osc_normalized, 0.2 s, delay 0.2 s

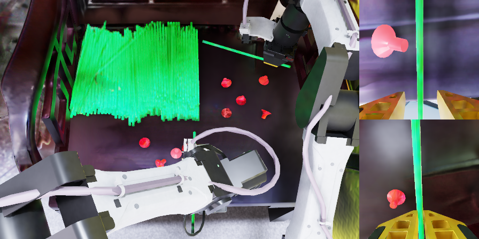R 486 -262 54, 3 7 -100, 95 -31 1, 4. L 159 -67 21, 17 0 -99, -2 -100 0, 28. Camera 8 7 726, 42 -6 -91, -2 -100 6

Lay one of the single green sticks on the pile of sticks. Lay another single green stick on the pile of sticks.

[0.000, 0.000, 0.000, 0.000, 0.000, 0.000, 1.00, 0.002, 0.002, 0.001, 0.000, 0.000, 0.000, 0.37]
